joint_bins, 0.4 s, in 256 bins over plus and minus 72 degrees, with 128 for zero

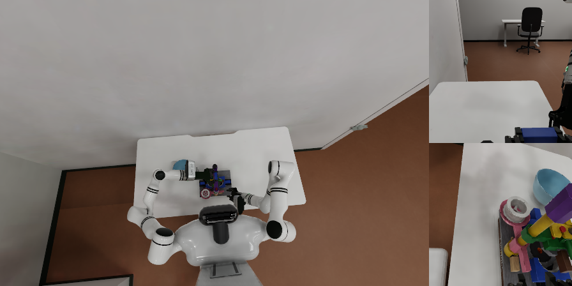R joints 79 83 -45 133 139 66 99, 203 -82 147, 30 53 -79, 94 -3 34, 30. L joints -27 -95 101 86 -104 -73 70, 295 -3 273, -2 -89 -45, -100 2 1, 44. Camera 74 11 1396, 36 -2 -93, -10 -100 -1

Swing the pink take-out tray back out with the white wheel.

128 128 128 128 128 128 128 132 127 128 128 127 128 127 129 0
